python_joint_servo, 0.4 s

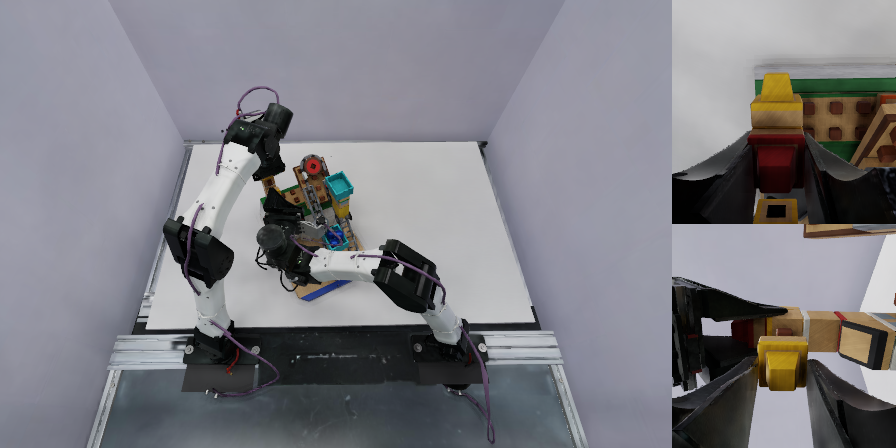R joints 69 124 87 32 73 93, 339 159 230, 100 -7 -1, -1 -2 -100, 31. L joints -22 112 123 -75 -27 -42, 412 190 241, 53 27 -80, 44 -90 -1, 31. Camera -173 14 950, 51 -2 -86, -1 -100 1
right.servo_j([1.197, 2.159, 1.520, 0.565, 1.273, 1.620])
right.gripper.move(0.031)
left.servo_j([-0.382, 1.961, 2.155, -1.308, -0.469, -0.736])
left.gripper.move(0.031)

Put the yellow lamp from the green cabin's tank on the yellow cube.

right.servo_j([1.192, 2.194, 1.569, 0.542, 1.292, 1.632])
right.gripper.move(0.017)
left.servo_j([-0.382, 1.967, 2.152, -1.323, -0.468, -0.737])
left.gripper.move(0.018)
